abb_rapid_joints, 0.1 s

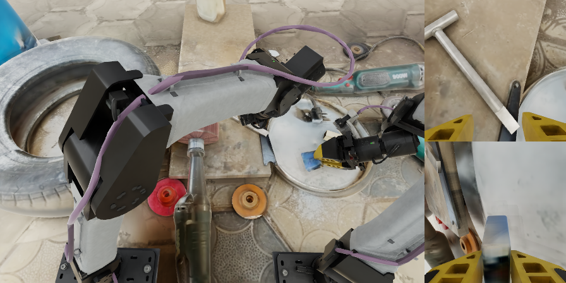R joints -33 119 64 -63 -43 -40, 265 -269 62, 8 76 -64, -4 -64 -77, 21. L joints -51 120 96 -47 -27 -69, 359 -89 146, 54 5 -84, 34 -93 16, 39. Camera 2 -1 625, 48 2 -88, 2 -100 -1
T_ROB_R: MoveAbsJ [-33.3,118.8,63.6,-63.1,-43.3,-40.1], vmax, fine, tool0;
T_ROB_R: g_MoveTo 20.6;
T_ROB_L: MoveAbsJ [-50.6,119.9,96.2,-46.6,-26.9,-68.5], vmax, fine, tool0;
T_ROB_L: g_MoveTo 39.1;

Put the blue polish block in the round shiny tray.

T_ROB_R: MoveAbsJ [-33.8,120.9,62.6,-62.3,-41.8,-41.4], vmax, fine, tool0;
T_ROB_R: g_MoveTo 15.0;
T_ROB_L: MoveAbsJ [-47.3,135.0,116.7,-70.5,-27.3,-95.7], vmax, fine, tool0;
T_ROB_L: g_MoveTo 38.8;
